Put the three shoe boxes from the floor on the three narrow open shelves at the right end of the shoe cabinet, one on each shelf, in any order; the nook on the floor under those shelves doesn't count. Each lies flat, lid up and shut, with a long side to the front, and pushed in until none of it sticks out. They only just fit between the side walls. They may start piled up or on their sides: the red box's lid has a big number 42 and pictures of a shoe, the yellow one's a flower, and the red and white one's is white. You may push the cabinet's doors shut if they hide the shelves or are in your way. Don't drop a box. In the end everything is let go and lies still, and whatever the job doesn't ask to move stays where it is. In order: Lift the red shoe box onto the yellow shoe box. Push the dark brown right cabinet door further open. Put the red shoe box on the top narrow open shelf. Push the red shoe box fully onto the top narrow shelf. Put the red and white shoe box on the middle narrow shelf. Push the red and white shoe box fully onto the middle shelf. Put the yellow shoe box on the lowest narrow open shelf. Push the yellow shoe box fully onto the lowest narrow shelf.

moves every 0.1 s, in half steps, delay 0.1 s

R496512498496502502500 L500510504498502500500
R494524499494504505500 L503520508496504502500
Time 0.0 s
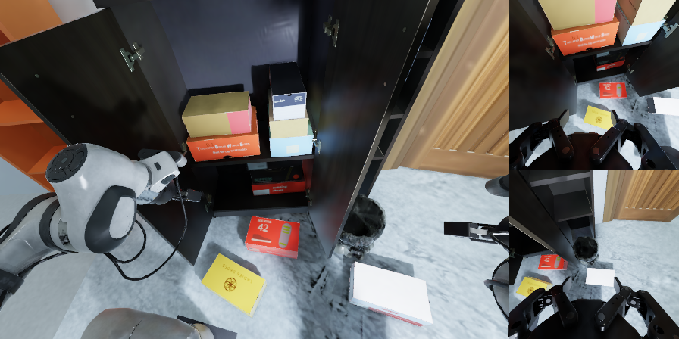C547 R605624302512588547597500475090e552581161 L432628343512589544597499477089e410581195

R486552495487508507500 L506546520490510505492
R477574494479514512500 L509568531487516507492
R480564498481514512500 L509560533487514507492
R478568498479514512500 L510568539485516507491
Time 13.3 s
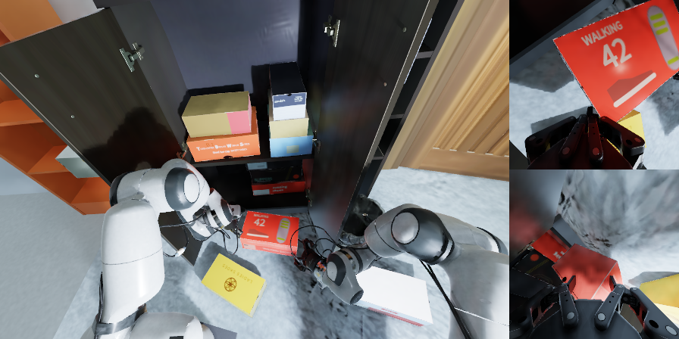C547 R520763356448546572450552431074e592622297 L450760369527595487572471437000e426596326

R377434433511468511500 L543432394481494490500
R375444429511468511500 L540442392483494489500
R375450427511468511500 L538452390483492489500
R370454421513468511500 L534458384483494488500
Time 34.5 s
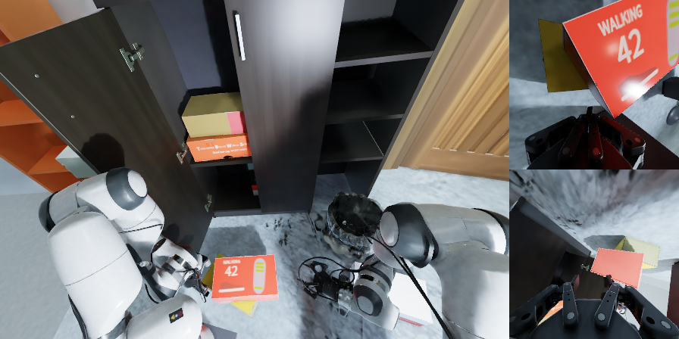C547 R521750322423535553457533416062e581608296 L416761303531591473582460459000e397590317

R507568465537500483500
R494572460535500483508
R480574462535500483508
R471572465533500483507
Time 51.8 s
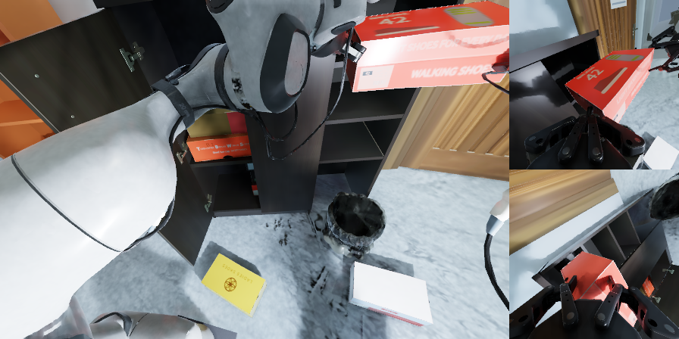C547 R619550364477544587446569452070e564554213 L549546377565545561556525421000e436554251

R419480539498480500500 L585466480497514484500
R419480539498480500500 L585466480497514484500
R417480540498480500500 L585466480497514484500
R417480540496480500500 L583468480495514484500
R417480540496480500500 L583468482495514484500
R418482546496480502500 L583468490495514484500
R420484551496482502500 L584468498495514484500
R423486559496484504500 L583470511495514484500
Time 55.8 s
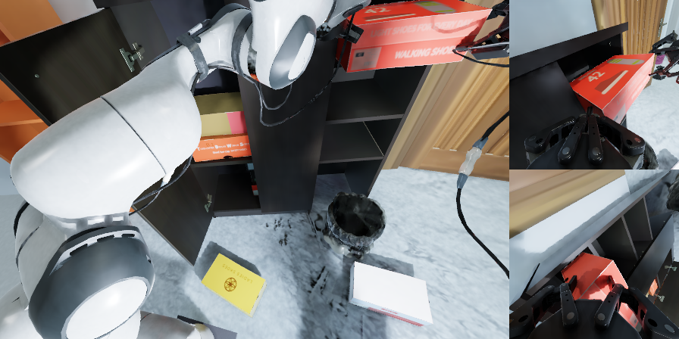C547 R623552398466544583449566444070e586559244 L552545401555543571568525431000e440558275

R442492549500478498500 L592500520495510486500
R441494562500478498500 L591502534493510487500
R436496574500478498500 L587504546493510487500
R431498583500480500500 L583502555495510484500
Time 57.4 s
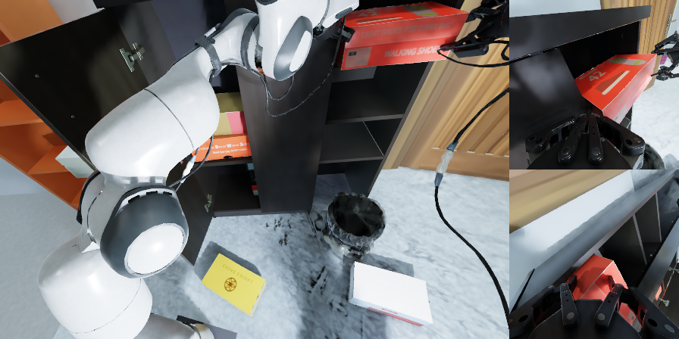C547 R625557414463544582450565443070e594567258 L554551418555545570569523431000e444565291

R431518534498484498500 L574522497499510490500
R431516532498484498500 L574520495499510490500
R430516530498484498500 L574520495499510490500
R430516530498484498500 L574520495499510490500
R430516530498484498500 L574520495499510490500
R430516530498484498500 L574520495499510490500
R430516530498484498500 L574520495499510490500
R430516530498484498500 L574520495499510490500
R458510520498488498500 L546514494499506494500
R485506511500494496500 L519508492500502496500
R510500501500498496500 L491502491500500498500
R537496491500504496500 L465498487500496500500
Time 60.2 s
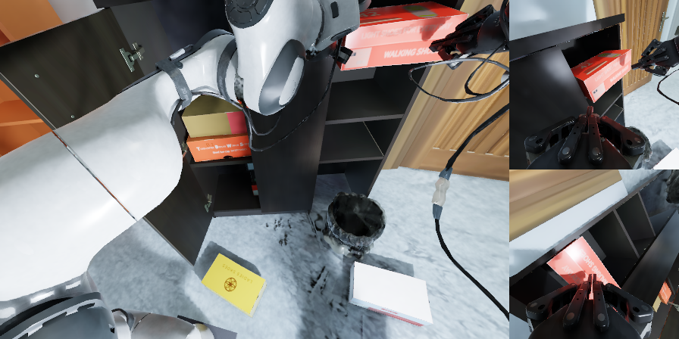C547 R605557397480544588442567453006e574554232 L544551389553546572570525433000e436554258

R446504571498508500494 L509498509
R463502574498506500495 L511500507
R472500593 L511500505
R478496612 L510498503
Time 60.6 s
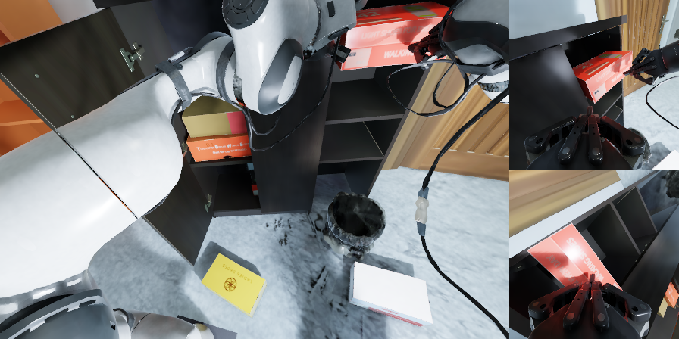C547 R596558402484545588441567455000e573555234 L543551390553545571570523433000e436554258

R488490608 L510496499
R494490613 L508494497
R500490608 L506494497
R501486604
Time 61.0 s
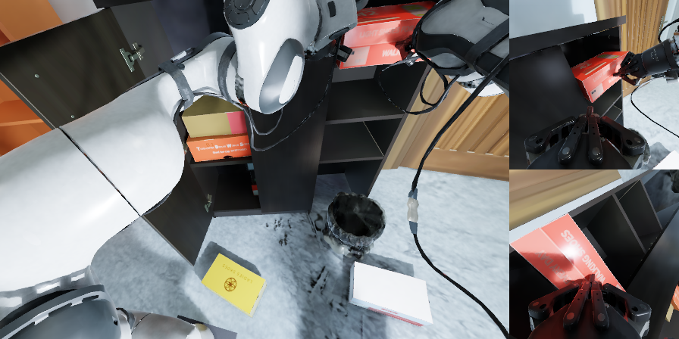C547 R593559411485546587441566455000e576557242 L544551391554545571570523432000e436554259

R502486586
R503488578
R504488570
R504490566
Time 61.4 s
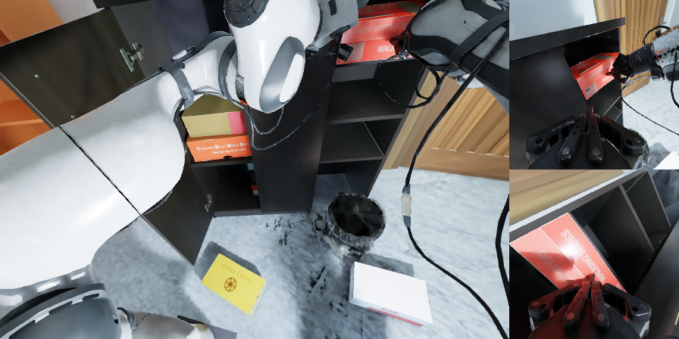C547 R593559419485546588440566455000e579560250 L545550391555545571570522432000e436554259

R502492562
R501494558
R503496556
R503498554
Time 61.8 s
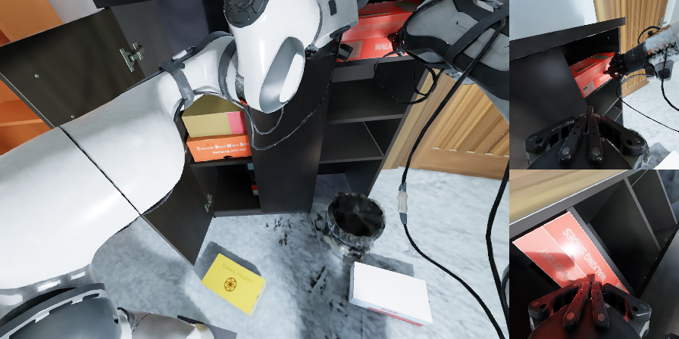C547 R593557424484545588440567456000e581562254 L545551391555545571570522432000e436554259

R505502554
R504502548
R504504542
R503506536
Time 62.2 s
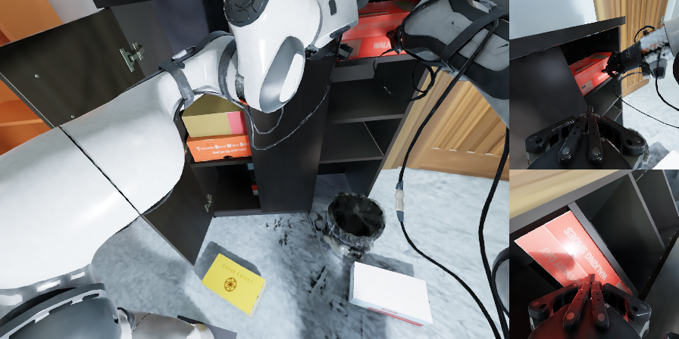C547 R593557426484544588440567456000e582563257 L545551391554545571570522432000e436554259

R503506532
R505506530
R505508530
R505502530
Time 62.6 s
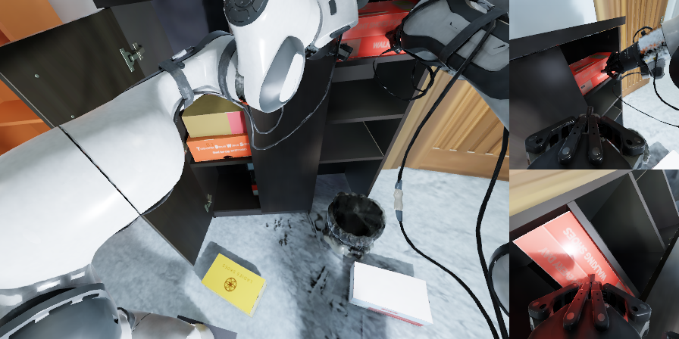C547 R593558427484545588440566455000e582564258 L545551391554545571570522432000e436554259

R506494524
R505482516
R507474505
R504474498
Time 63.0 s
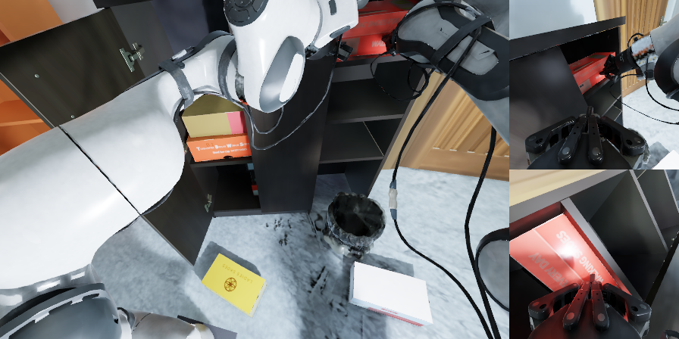C547 R593560431484546587440566454000e583566262 L545551391554545571570522432000e436554259

R501480492
R499490492
R499498494
R497504494
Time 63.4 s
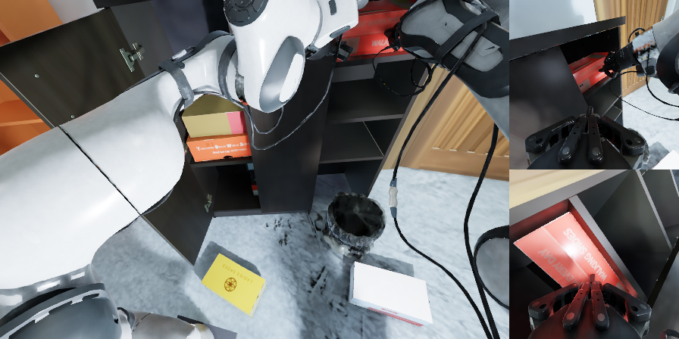C547 R594557431484545588440566455000e583567263 L545551391554545571570522432000e436554259

R497504494
R497504494
R499506494
R499506494
R499506494
R499504494
R499502494
R502500496
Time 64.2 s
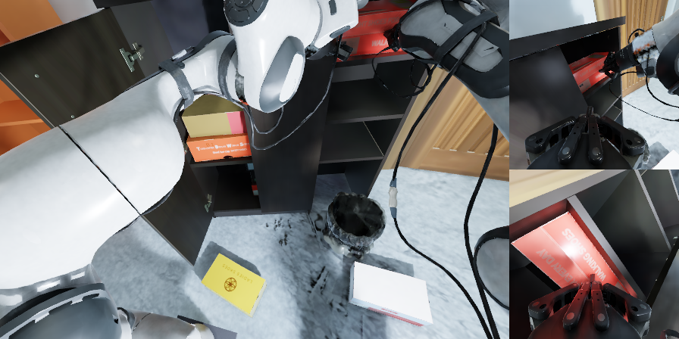C547 R593558431484545588440566455000e583567262 L545551391554545571570522432000e436554259

R502500496
R504500498
R504500500
R504498502
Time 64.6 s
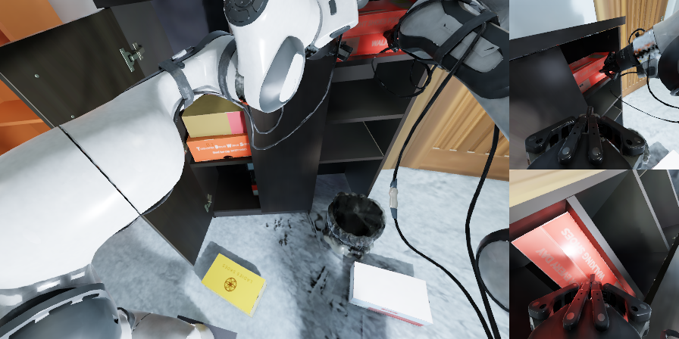C547 R593558430484545588440566455000e583566262 L545551391554545571570522432000e436554259

R504498502
hold
hold
hold
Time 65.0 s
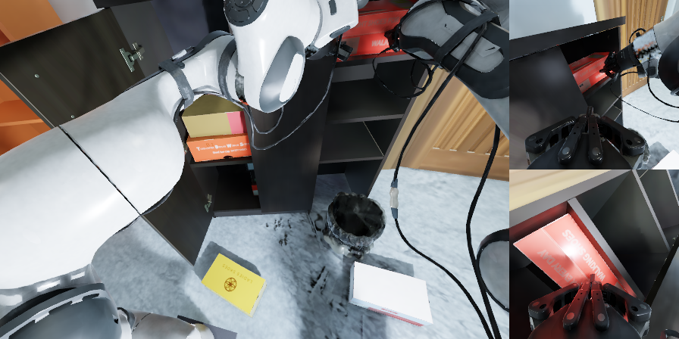C547 R593558430484545588440566455000e583566261 L545551391554545571570522432000e436554259

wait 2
R501498490 L502512496
R504498480 L503524494496502502500
R512500451500498500514 L509554485492504505500
R517502424500498500508 L512580479489508507500
R513502426500496498507 L510572481490506505500
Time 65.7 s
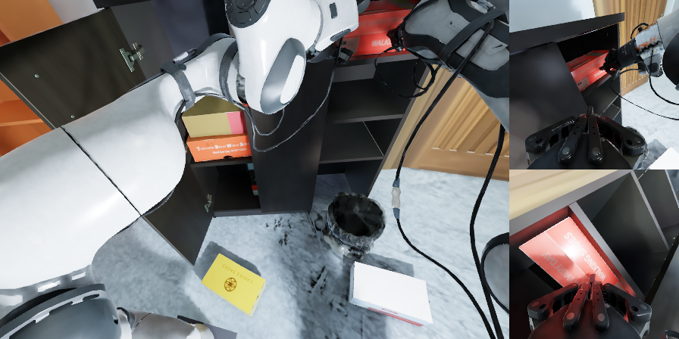C547 R595557428484544588438565456008e582565259 L545554390555548569569522430000e436554259

R512508415500496496504 L510578479490506505500
R510512409499496494509 L508582477488506505500
R513516400497496494507 L510590475489508507500
R509516423497498494500 L504568480492506505500
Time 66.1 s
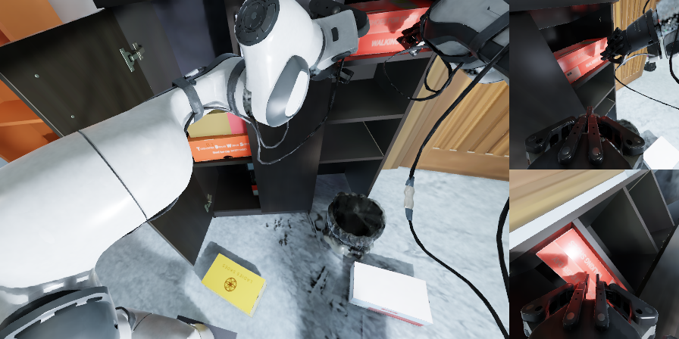C547 R599557416484544588438565456017e579559247 L548567386556555562564519426000e436554259

R509524421498496496506 L506570479490506505500
R509534419496492496507 L506576477490506505500
R514542410494490497506 L510588475489508507500
R512534429496490496500 L506570481492506505500
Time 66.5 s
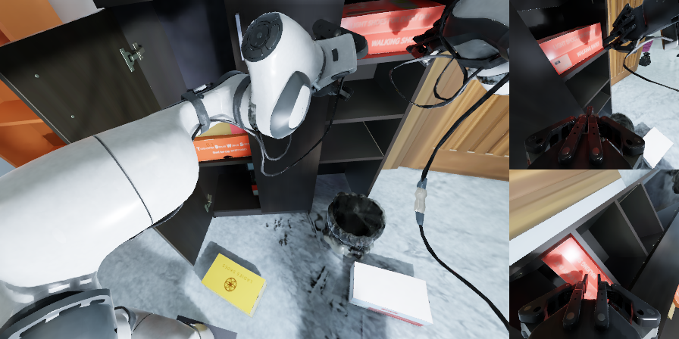C547 R601559407483545588438565455024e576556239 L550577384556559558562517423000e436554259

R510540431494488497500 L508572481490506505500
R506550433494486499500 L510576481490508505500
R510560429492484499500 L514590479487508507500
R507546445494488499500 L513572485490506505500
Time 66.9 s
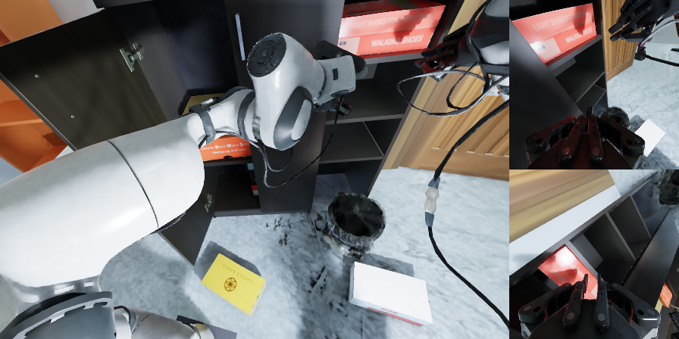C547 R605566397480548585440563451024e573554232 L551587380556564553558514420000e436554259

R505550447494486499506 L515574487490508505500
R501556450494484499506 L519580486488508505500
R501568446494480501505 L521592484486510505500
R502550458496484500500 L519572490490508503500
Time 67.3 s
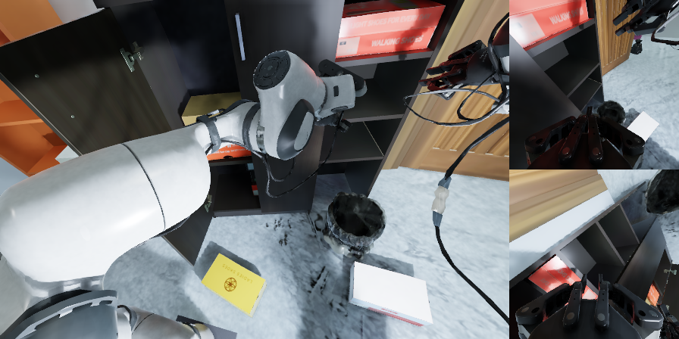C547 R608577389476553582442560444030e572554228 L552600376555570546554511417000e436555260

R502550458496484500500 L519576488490508503500
R502552456496482498500 L519580486488508503500
R501562450494480501500 L520592482486508505500
R500544460496484500500 L519572486490506503500
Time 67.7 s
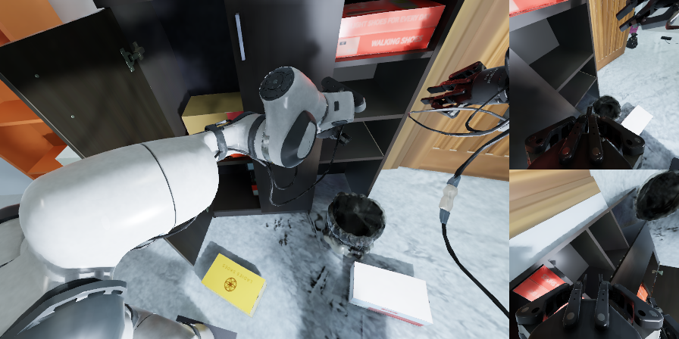C547 R610586384471556578444557439030e572554226 L553609374555573540551508415000e437555262

R502546458496484500500 L519574486490506503500
R500548456498482500500 L520578482490506503500
R501558450496480500500 L522590478488508505500
R501542462498484500500 L521572484492506503500
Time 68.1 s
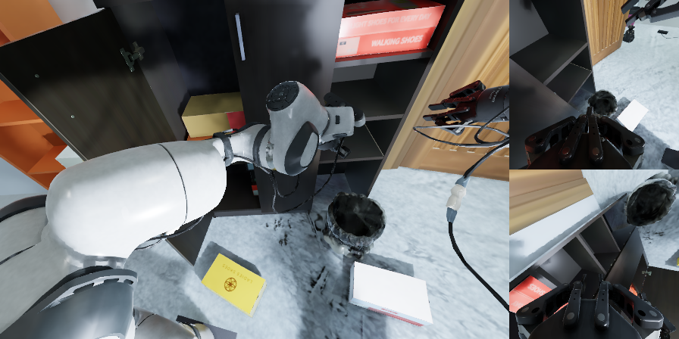C547 R612596377467559573447553433030e572554225 L555620371554577534548505413000e438555265

R501544462498484500505 L520574482492506503500
R500548460498484500505 L520578482492504501500
R502558452496482502505 L522588476490504503500
R501542462498484502500 L521568484494504501500
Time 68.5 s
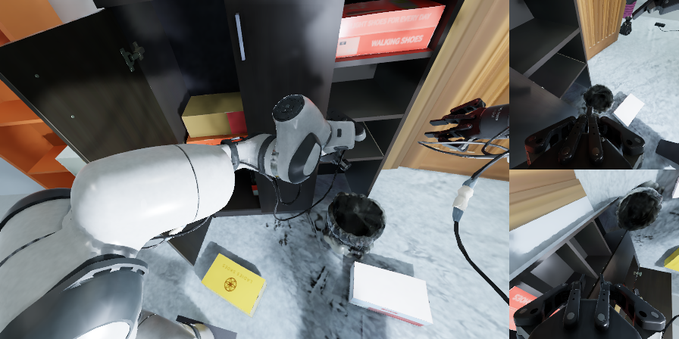C547 R614605371462562569451550429035e573554224 L556631367552581528546502411000e440556268

R505544461498484500500 L521572484494504501500
R505548461498482500500 L520576482494504501500
R508560457496480500500 L522588478492504501500
R505546467498484500500 L521568484
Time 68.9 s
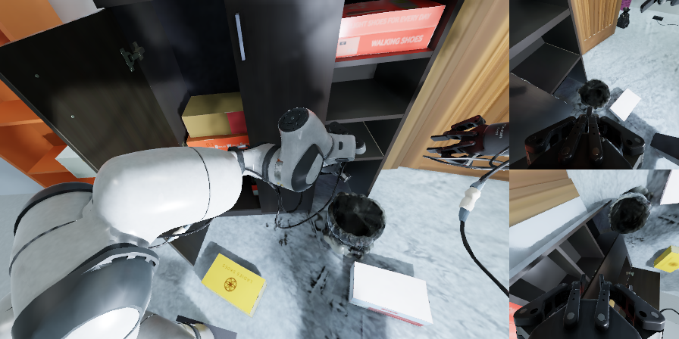C547 R615614365458563565454546424035e574554224 L557642363550584522544498410000e441557272

R509552467496482500500 L521572484496502500500
R511558467494482499500 L520576480496502500500
R514572461492478499500 L520586474496502502500
R514556473494482499500 L518568482
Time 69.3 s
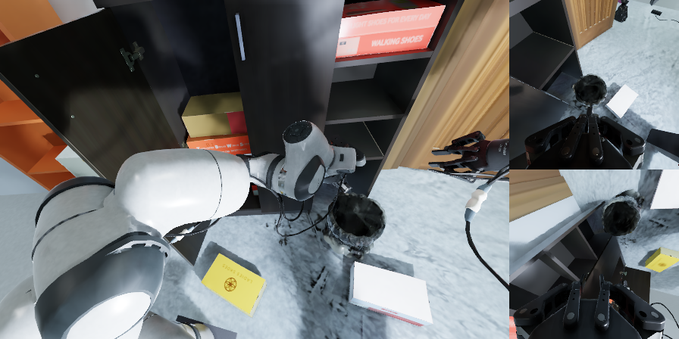C547 R617623358454565560457543421035e575554224 L559652359549586518542495409000e443558275

R515560470494482499505 L518572482498500502500
R517564466494480499505 L516576480498500502500
R518572458492478499505 L516588474496500504500
R515556470494482501500 L514570483
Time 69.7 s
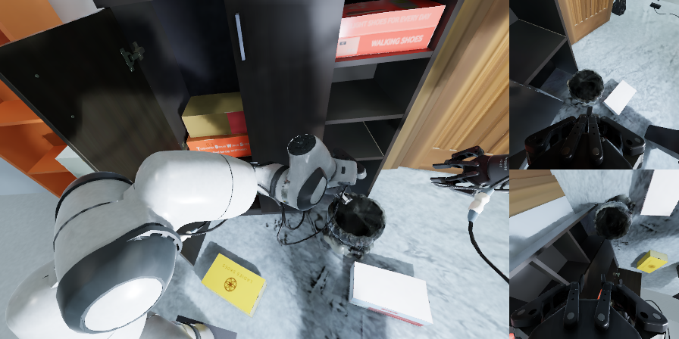C547 R619632352450567555461539417040e577554226 L560663355547587514540493409000e445560279

R515558468494482501500 L514574481498498502500
R515562467494480501500 L514576479498496502500
R518572458492478499500 L514586475498496504500
R515556468494482499500 L512568481
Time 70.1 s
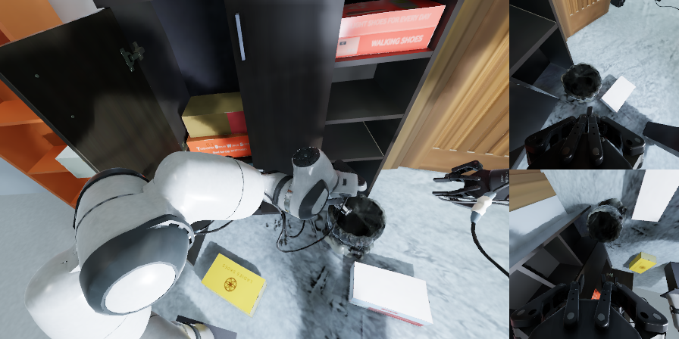C547 R621642346446569549465535413040e580554229 L561673350545589510540491409000e448562283

R517560468494482501500 L514572479498498502500
R517564464494480501500 L514576477498498502500
R518574458492478501500 L514586473496498502500
R515556468496480500500 L514570481
